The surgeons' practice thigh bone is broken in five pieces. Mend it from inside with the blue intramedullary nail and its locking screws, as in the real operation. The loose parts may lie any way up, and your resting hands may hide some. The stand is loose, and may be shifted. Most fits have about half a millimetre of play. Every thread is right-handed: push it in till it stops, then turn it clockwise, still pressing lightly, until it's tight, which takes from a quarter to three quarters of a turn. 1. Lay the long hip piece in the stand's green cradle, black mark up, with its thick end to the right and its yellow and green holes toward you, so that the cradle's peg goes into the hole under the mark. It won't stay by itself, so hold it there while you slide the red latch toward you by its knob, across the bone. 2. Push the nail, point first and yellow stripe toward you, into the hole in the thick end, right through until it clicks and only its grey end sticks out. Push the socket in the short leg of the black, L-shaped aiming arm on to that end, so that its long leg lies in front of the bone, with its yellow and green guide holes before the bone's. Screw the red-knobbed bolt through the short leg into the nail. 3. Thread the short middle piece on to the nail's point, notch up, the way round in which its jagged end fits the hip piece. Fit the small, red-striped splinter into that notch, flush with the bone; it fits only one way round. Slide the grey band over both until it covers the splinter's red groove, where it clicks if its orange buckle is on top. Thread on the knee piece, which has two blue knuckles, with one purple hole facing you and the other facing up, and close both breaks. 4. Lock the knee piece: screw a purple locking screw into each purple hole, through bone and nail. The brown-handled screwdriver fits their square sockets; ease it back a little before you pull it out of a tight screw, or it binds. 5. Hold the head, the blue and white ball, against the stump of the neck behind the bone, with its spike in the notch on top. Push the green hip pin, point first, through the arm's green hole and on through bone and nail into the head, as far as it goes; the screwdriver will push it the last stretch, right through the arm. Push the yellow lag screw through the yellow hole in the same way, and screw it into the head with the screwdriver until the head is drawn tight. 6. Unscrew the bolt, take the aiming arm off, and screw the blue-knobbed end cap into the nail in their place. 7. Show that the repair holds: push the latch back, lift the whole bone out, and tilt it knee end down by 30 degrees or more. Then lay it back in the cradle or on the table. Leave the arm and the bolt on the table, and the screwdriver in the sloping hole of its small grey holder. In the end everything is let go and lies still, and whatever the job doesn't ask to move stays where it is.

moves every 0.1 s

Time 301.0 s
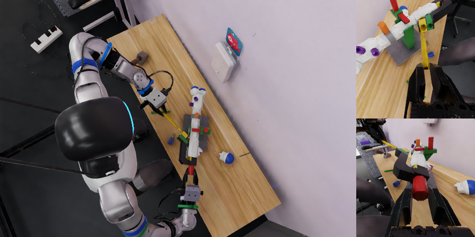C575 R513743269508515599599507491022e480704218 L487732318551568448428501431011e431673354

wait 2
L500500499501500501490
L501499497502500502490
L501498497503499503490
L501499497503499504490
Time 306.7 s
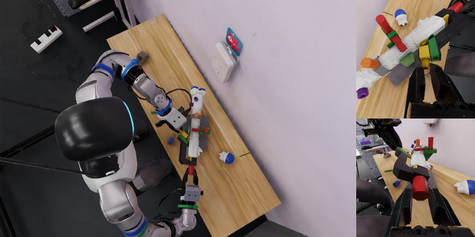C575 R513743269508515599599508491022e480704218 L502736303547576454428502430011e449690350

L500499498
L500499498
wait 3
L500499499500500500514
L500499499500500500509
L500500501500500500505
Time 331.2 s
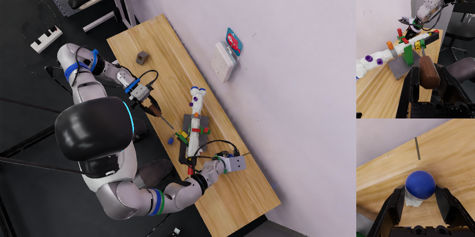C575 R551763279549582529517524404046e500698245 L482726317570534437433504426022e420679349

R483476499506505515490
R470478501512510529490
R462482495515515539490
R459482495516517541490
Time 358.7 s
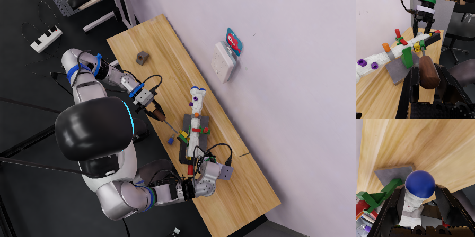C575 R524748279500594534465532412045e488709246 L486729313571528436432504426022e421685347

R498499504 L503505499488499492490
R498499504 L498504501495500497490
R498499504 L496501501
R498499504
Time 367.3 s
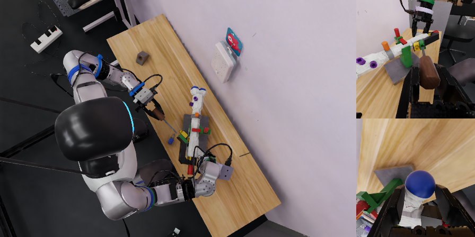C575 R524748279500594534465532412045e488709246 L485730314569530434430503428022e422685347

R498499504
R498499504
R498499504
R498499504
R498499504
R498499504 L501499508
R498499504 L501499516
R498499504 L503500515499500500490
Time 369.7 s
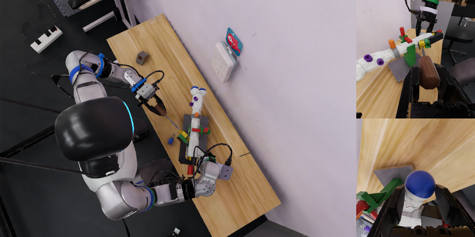C575 R524748279500594534465532412045e488709246 L486730319569529434431502428022e423686347

R498499504 L499503499
R498499504 L499502499
R498499504 L499501499
R498499504
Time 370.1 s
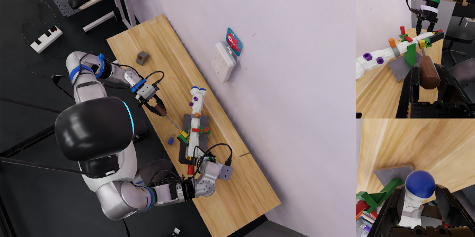C575 R524748279500594534465532412045e488709246 L486731319570529434431501428022e423687347

R498499504
R498499504 L499500498
R498499504
R498499504
R498499504
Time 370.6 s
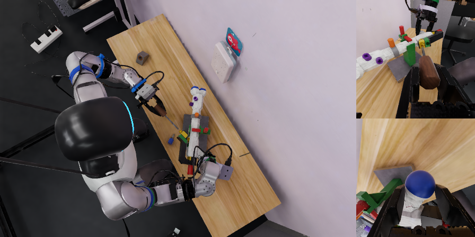C575 R524748279500594534465532412045e488709246 L486731318569529434431502428022e423687347

R498499504
R498499504
R498499504
R498499504
R498499504 L501500499
R498499504 L503500497
R498499504 L504501496
R498499504 L504502496
R498499504 L504503496
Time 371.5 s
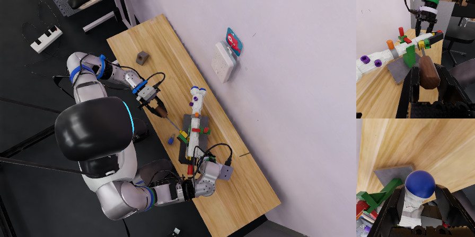C575 R524748279500594534465532412045e488709246 L487731317569528434430502428022e424688347

R498499504 L504503496
R498499504 L506504494
R498499504 L506504493
R498499504 L507505493
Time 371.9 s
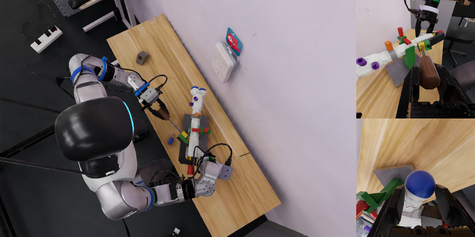C575 R524748279500594534465532412045e488709246 L489732315569528434431502428022e425689346

R498499504 L507504493
R498499504 L505503495
R498499504 L502502498
R498499504
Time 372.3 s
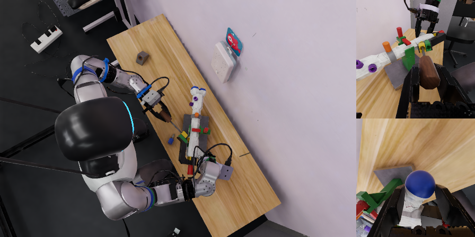C575 R524748279500594534465532412045e488709246 L491732313569529434431502428022e426691346

R498499504
R498499504
R498499504
R498499504
R498499504
R498499504
R498499504
R498499504
R498499504
R498499504
R498499504 L503501497
R498499504 L507502493
R498499504 L510503490
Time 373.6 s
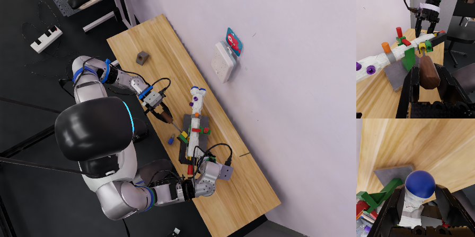C575 R524748279500594534465532412045e488709246 L493733312569529434430502428022e427692346

R498499504 L510504489
R498499504 L509505489
R498499504 L509504489
R498499504 L506503493
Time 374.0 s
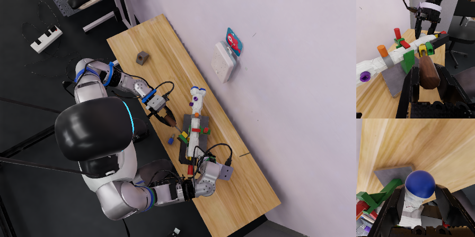C575 R524748279500594534464532412045e488709246 L495734309569529434430503429022e429694345

R498498504 L504502494
R497498505 L503502495
R497498505503498500490 L503501495
R497498505503498500490 L503501495
R497498505503498500490 L503501495
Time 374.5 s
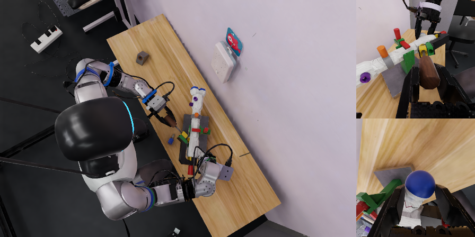C575 R525748278501594533464532412045e488709246 L496734309569529434430503429022e429694345

R497498505 L503501496
R497498506 L503501496
R497498506 L503501496
R497499506 L503501496
R497498505 L503501496
R497498505 L503501496
R497498506 L503501496
R497498506 L502500497514507486490
R497499506 L502499499529513472490
R497499506 L502500499540518462490
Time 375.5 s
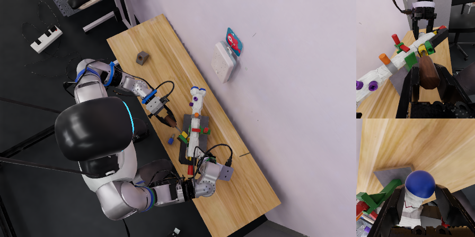C575 R525748278501594534464532412045e488709246 L496734309568529433427531439022e429694345

R497498506 L503500499542519459490
R497499506 L502500499542519459490
R497499506 L502499498541519459490
R497499505 L503499498541519458490
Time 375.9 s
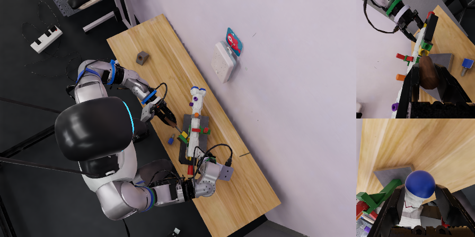C575 R525748278501594534465532412045e488709246 L496734309568529432447583484022e430695345

R497498505 L503498498542519458490
R497498506 L502498497542520458490
R497499505 L502497496543520458490
R497499505 L501498496543521458490e493502496
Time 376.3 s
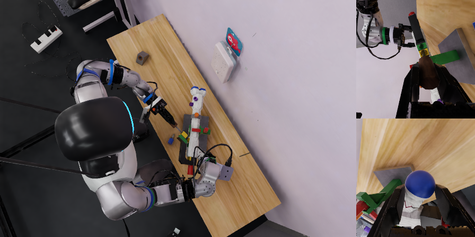C575 R525748278501594534465532412045e488709246 L496734309566530432496593537022e430694345

R497499506 L501498495543521457490e494501497
R497499506 L501498494543521457490
R497499505 L500498494543520458490
R497498505 L498502495525512469490
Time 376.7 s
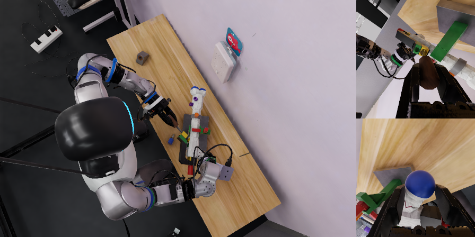C575 R525748278501594534465532412045e488709246 L497733309564533431549552570022e432691348

R497498506 L496506497504503481490
R497498505 L495510498492498490490
R497498505 L497509499491500492490
R497499505 L498506498494501495525e508511494
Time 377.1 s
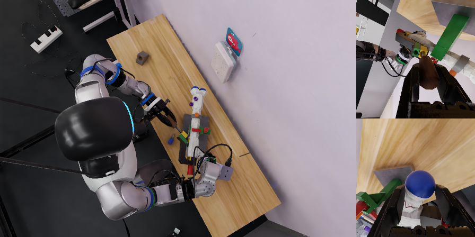C575 R524748278501594534465532412045e488709246 L496736309568521430557546568024e435693347

R497498505 L499504498497500498525e507504499
R498498505 L499500498499500499520
R498498504 L499501501
R498499504
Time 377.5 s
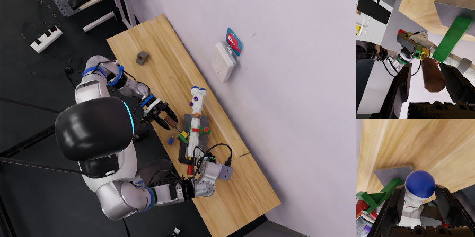C575 R524748279501594534465532412045e488709246 L496737308568519429558546567046e437694347

R498499504
R498498504
R498499504
R498499504
R498499504
R498499504
R498499504
R498499504
R498499504
R498499504
R498499504
R498499504
R498499504
R498499504
R498499504
R498498504 L492500508484497516500
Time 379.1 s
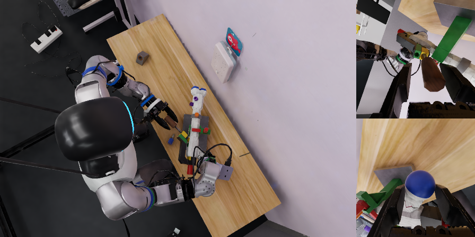C575 R524748279501594534465532412045e488709246 L496737309568519429556549567046e437693347

R498499504 L484500515468494531500
R498498504 L486499512455491543500
R498498504 L494498501451490545500
R498499504 L499498497450490546500
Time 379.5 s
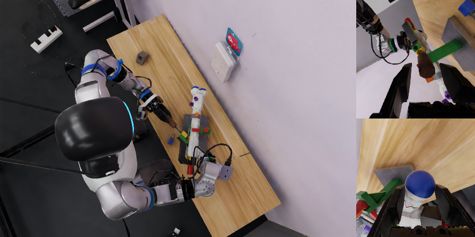C575 R524748279501594534465532412045e488709246 L493737313567517428517591537046e437690350

R498499504 L498499497451490546500
R498499504 L497500499451489547500
R498499504 L497498497450489546500
R498499504 L499498498451489546500
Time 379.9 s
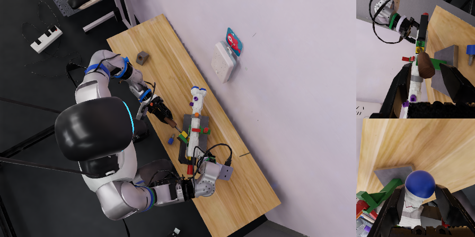C575 R524748279501594534465532412045e488709246 L493737312568514428462591482046e442691349

R498499504 L498499500452489546500
R498498504 L499498500453490545500
R498499504 L500496501453489544500
R498499504 L501495502453488543500
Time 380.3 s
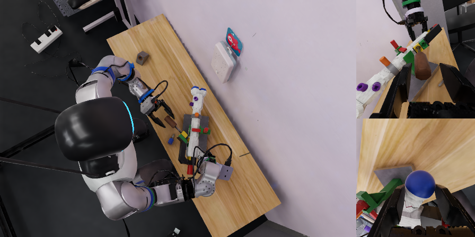C575 R524748279501594534465532412045e488709246 L492738311568514428429537440046e447694347

R498499504 L500497504454487544500e498498502
R498499504 L499499504452487547500e491493506
R498499504 L498499503450487549500
R498499504 L499498501466491532500
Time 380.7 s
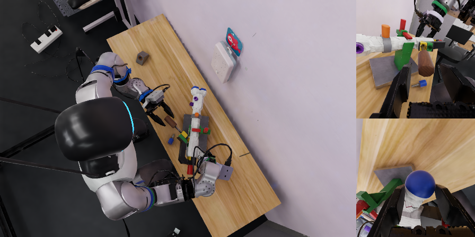C575 R524748279501594534465532412045e488709246 L492737313571515431439464429046e446692348

R498499504 L500498498483496514500
R498498504 L501499498495499503500
R498499504
R498499504
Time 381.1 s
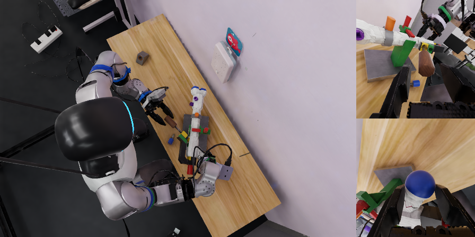C575 R524748279501594534465532412045e488709246 L492737312572514432444453432046e446692349

R498499504 L500499498
R498499504 L500499498
R498499504
R498499504
R498499504
R498499504
R498499504
R498499504
R498498504 L502500499500501498500
R498499504 L504501499499501496500
R498499504 L503501500500501496500
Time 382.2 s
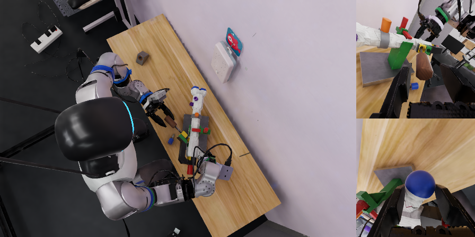C575 R524748279501594534465532412045e488709246 L493737311571511430442453433046e446693348

R498499504 L502502503
R498499504 L500501503501499500460
R498499504 L500501502500499500460
R498499504 L499501502500500500469
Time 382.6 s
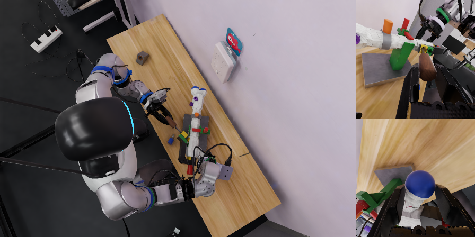C575 R524748279501594534465532412045e488709246 L493737311572510431442454433022e446693348

R498499504 L499500501500500500479
R498499504 L499500501500500500479
R498498504 L499500500500500500479
R498498504
R498499504
R498499504 L500497500503500503490
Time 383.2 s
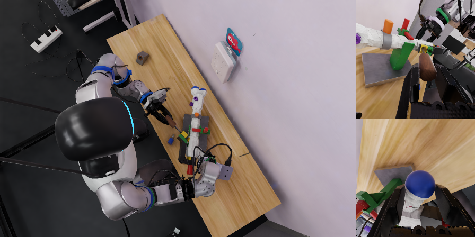C575 R524748279501594534465532412045e488709246 L493737312572511431442454432022e446692348

R498499504 L501493499506500506490
R498499504 L502490497508501508490
R498499504 L502489496508500508490
R498499504 L502493497506500505490
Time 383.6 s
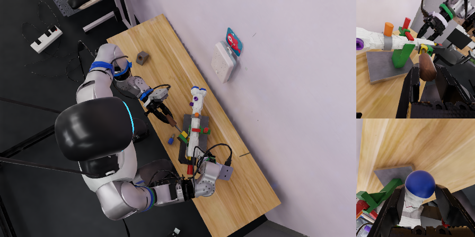C575 R524748279501594534465532412045e488709246 L493734312570523433446456428022e447685352

R498499504 L501497496502500503490
R498499504 L501499497e496500500
R498499504 Le496500500
R498499504 L501498499
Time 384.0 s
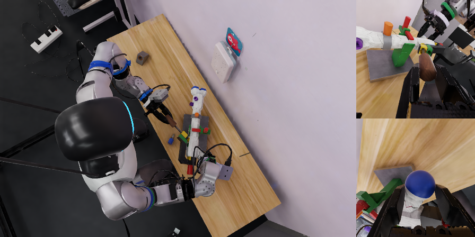C575 R524748279501594534465532412045e488709246 L493734311570525434448455427022e446684353

R498499504 L502499499
R498499504
R498499504
R498499504
R498499504
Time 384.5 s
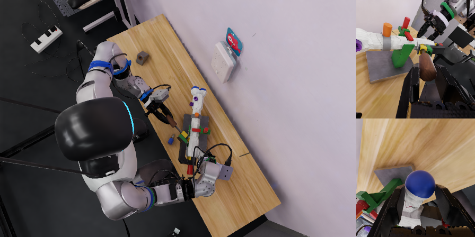C575 R524748279501594534465532412045e488709246 L493734311570525433447456428022e447684353

R498499504
R498499504
R498499504
R498499504 L501500500514505486490
R498499504 L501500499527511472490
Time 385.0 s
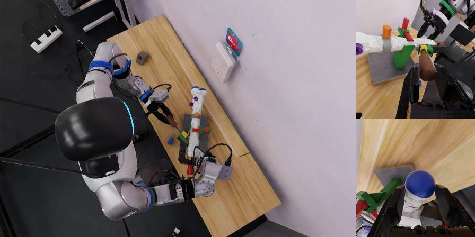C575 R524748279501594534465532412045e488709246 L494734311570526433441467426022e447684353

R498499504 L501499499537515463490
R498499504 L500499499539516461490
R498499504 L501499499539516460490
R498499504 L502499500539516459490
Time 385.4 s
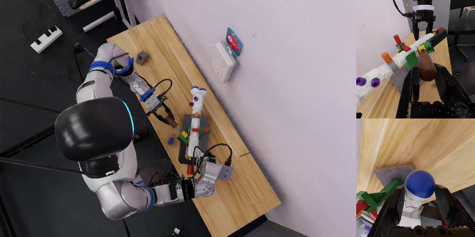C575 R524748279501594534465532412045e488709246 L494734311569525432428531438022e447685352

R498499504 L502498500539516459490e491497502
R498499504 L502498498540517459490e489496502
R498499504 L502497499540517458490
R498499504 L503497498541518458490
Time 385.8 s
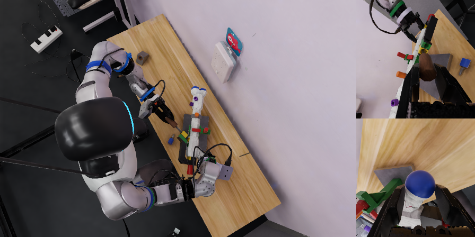C575 R524748279501594534465532412045e488709246 L494734311567526430448583480022e444683353

R498499504 L503497498540517458490
R498499504 L502498497540516459490
R498499504 L502497496539516459490
R498499503 L502497497540517458490
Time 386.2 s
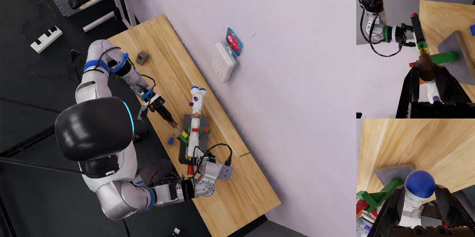C575 R524748279501594534465532412045e488709246 L494733311566527430493595531022e442682354

R498499503 L502497497540517458490
R498499503 L502497496540517458490
R498499503 L501498496517508481490
R498499503 L500499497495499504490e496502499
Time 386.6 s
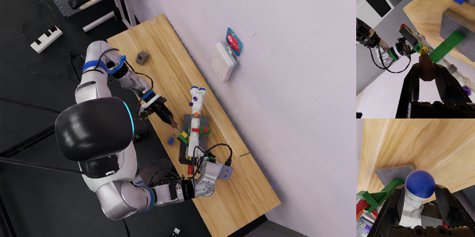C575 R524748279501594535465533412045e488709246 L494734311565530430530575559022e440683353

R498499503 L501499498488496511490e497501499
R498499503 L501498498491497507490
R498499503 L500498498496499502490
R498499503 L501498498
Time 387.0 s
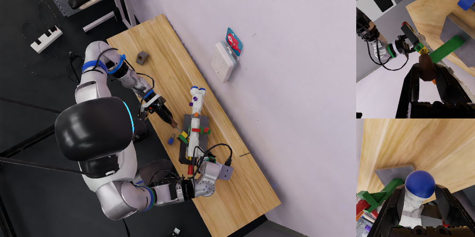C575 R524748279501594535465533412045e488709246 L494734311564529429523581554022e440683353

R498499503 L500499497
R498499503 L500499497
R498499503 L500499498
R498499503 L501498498
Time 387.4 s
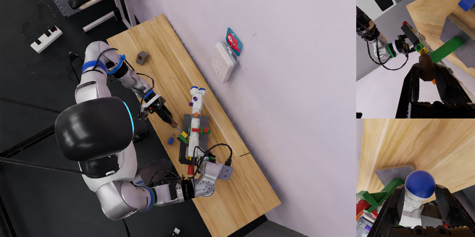C575 R524748279501594535465533412045e488709246 L494734311565529430522582554022e439683353

R498499503 L501498498
R498499503 L500499498
R498499503 L500499498
R498499503 L501499498
R498499503 L501499498
R499500500500500500490 L500499498
R501501498498500500490 L500499498
R500501498 L501499498
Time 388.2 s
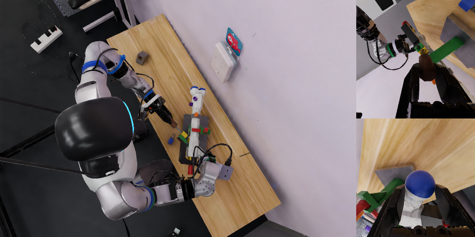C575 R524748279501594535465533412045e488709246 L494734311565529430521582553022e439683353

R500502498 L500499498
R500501498
R500501498
R500501498
R500501498
R500501498
R500501498
R500501498
R500501498
R500501498
R500501498
R500501498
R500501498
R500501498
R500501498 L498498502498500501490
R500501498 L495497504497499503490
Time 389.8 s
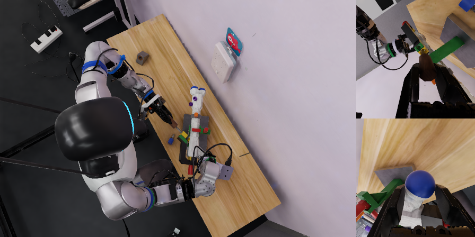C575 R524748279501594534465532412045e488709246 L494734311565529430521582553022e439683353

R500501498 L493497506495499504490
R500501498 L491496508495499505490
R501501497 L486495513488496511490
R502501496 L482494516480494518490
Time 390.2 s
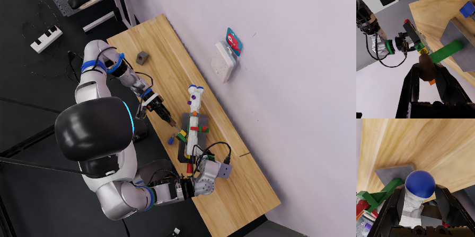C575 R523748281499593536466533412045e487709246 L492733313565529430510588545022e439681354

R503501494 L480492519472490524490
R506500491497502498490 L480491521469488527490
R505501491497502499490 L483495519467487532490
R504501492497502499490 L484495518465486533490
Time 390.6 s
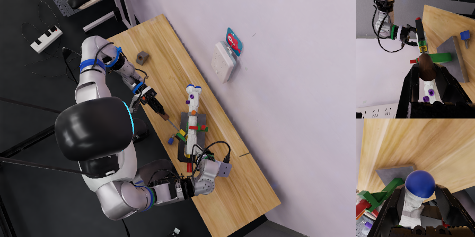C575 R523748281499593537467534412046e487709246 L486731318565523428476597509022e438678354

R504501492497502499490 L486496516462485537490
R504501493497502499490 L488497515460483540490
R503501493497501499490 L490499515459483541490
R503501493497501499490 L489499515458483542490
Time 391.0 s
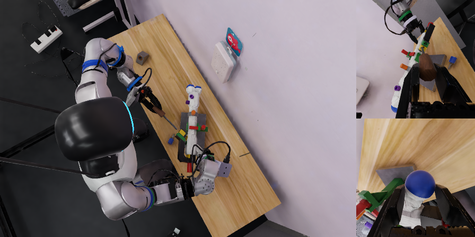C575 R523748281499593537467535412046e487709246 L482730320568519430439568459022e440681354

R503501493497501499490 L493499513473488527490
R503501493497502499490 L496499512489493513490
R503501493497502499490 L496501508500498504490
R503501493497502499490 L496503506502499503490
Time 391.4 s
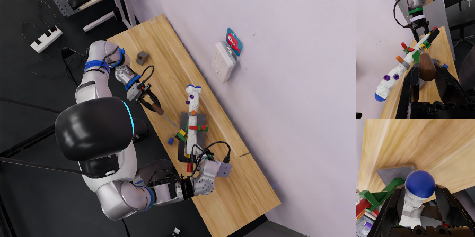C575 R523748281500593537467535412046e487709246 L482729322571517432433548443022e442683353

R503501493497501500490 L497503506
R503501494497501500490 L497502506
R503501493497501500490 L498502505
R503501493497501500490 L499501503
